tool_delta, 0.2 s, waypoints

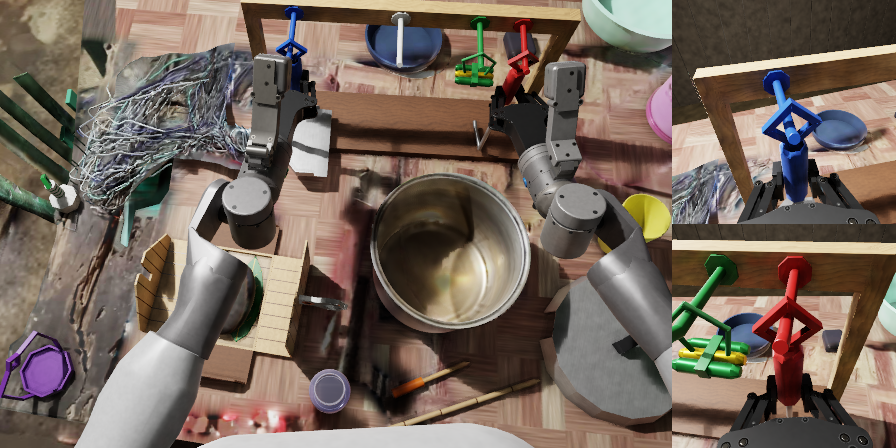R 257 746 489, -10 34 94, 99 1 11, 22. L -60 725 503, 18 24 95, 98 -2 -18, 23. Camera 967, 0 94 35, 100 0 0

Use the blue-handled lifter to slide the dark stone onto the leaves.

R500500500500500500478 L495498506500500501477
